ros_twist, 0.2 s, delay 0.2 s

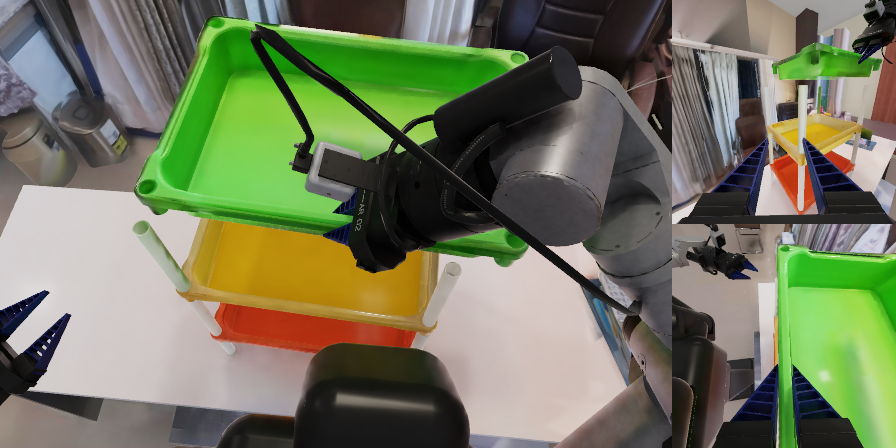R 279 35 704, 16 65 -74, 99 -10 12, 18. L 213 427 539, 80 -58 17, -59 -81 0, 51. Camera 7 2 1204, 48 5 -87, 8 -100 -1

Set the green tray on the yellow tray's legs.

right_twist: {linear: {x: 0.001, y: 0.056, z: -0.035}, angular: {x: 0.00, y: 0.00, z: 0.00}}
right_gripper: {position: 0.000}
left_twist: {linear: {x: 0.000, y: 0.000, z: 0.000}, angular: {x: 0.00, y: 0.00, z: 0.00}}
left_gripper: {position: 0.052}
